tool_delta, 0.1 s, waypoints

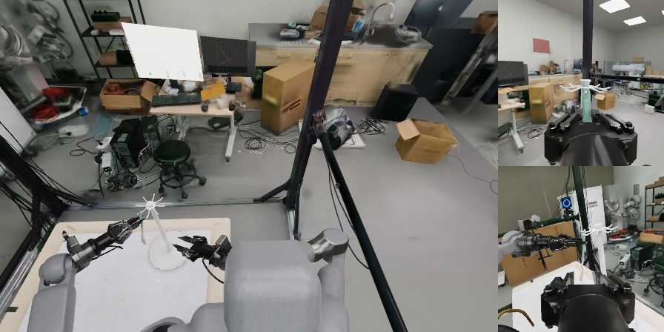R -252 872 423, -88 26 39, 44 17 88, 33. L -414 870 519, 70 8 71, 71 -1 -70, 15. Camera 1249, 2 73 68, 100 -2 0

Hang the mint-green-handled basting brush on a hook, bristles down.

R500499500500500500501 L498499508501516500485
